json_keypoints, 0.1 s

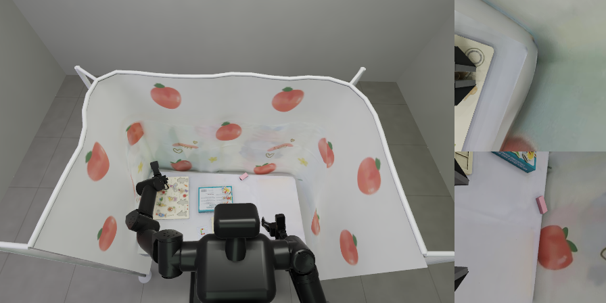R 251 -229 146, 80 12 -59, 14 -99 -1, 86. L 536 450 27, 46 16 -88, 32 -95 0, 10. Camera -112 40 1499, 51 -2 -86, -1 -100 1
{"right": {"points": [154.9, -243.9, 217.0, 243.1, -176.8, 146.9, 258.1, -281.6, 145.4]}, "left": {"points": [481.4, 431.4, 132.6, 540.8, 436.0, 27.4, 531.3, 464.0, 27.4]}}

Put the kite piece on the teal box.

{"right": {"points": [154.9, -244.0, 217.1, 243.0, -176.7, 146.9, 258.2, -281.5, 145.5]}, "left": {"points": [481.1, 431.4, 135.0, 539.7, 438.3, 29.7, 531.7, 461.8, 29.8]}}
